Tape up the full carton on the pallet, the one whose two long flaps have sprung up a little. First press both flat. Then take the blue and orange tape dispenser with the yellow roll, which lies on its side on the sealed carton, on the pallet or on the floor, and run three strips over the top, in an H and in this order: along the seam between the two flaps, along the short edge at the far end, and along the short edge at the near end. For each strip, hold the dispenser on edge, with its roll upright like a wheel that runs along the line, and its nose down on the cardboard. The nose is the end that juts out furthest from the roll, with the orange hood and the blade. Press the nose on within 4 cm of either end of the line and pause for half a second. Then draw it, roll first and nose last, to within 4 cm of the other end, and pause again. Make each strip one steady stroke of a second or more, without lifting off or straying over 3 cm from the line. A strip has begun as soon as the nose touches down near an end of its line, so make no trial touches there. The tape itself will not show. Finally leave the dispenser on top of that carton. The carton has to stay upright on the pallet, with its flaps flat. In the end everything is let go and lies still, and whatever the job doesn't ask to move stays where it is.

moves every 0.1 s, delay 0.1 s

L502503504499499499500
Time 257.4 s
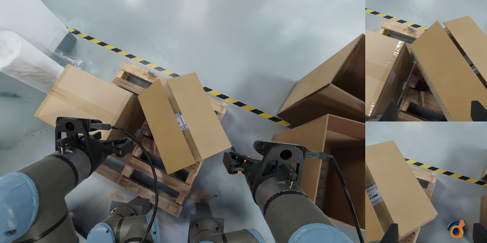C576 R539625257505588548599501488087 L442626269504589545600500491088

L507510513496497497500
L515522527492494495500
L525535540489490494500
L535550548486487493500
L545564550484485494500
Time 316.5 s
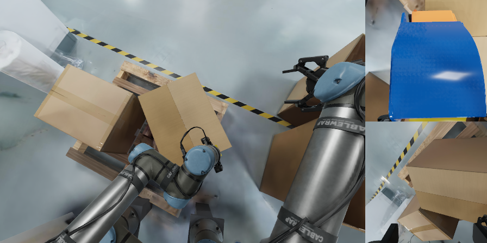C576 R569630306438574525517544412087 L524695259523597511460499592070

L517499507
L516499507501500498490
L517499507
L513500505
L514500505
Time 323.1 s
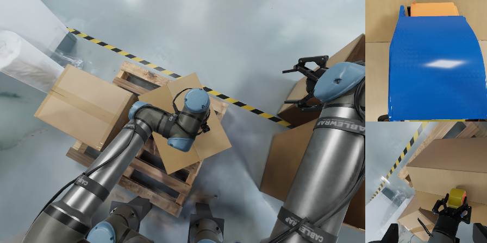C576 R569630306438574525517544412087 L509700296505600503461499592070

L500500499500500500518
L500500499500500500518
L500500500500500500512
hold
hold
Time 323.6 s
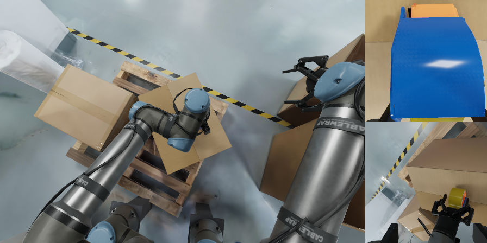C576 R569630306438574525517544412087 L509700296505600503461499592088

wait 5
L499488499
L499477499
L498455499
L497444500
L496435499
L495436499
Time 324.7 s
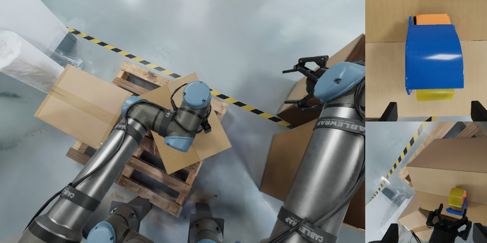C576 R569630306438574525517544412087 L509684295505600503461499592088

L496447499
L497458500
L499479500
L499490500
hold
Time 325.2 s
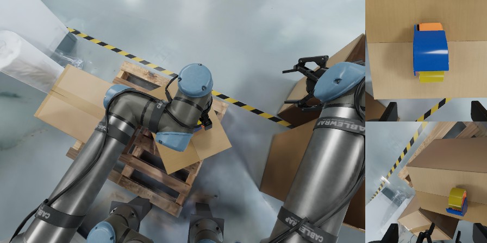C576 R569630306438574525517544412087 L508665295505600503461499592088

hold
hold
hold
hold
hold
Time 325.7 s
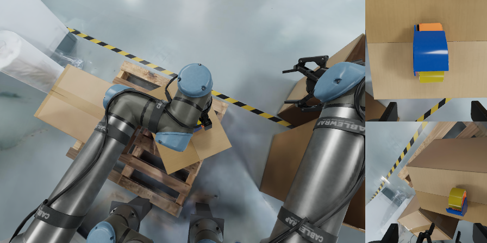C576 R569630306438574525517544412087 L507665295505600503461499592088

hold
hold
hold
hold
hold
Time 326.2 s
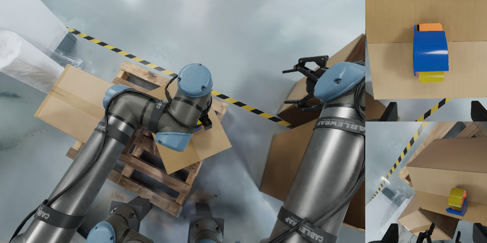C576 R569630306438574525517544412087 L507665295505600503461499592088

hold
hold
hold
hold
hold
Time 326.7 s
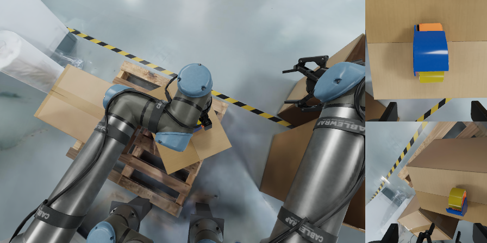C576 R569630306438574525517544412087 L507665295505600503461499592088

done
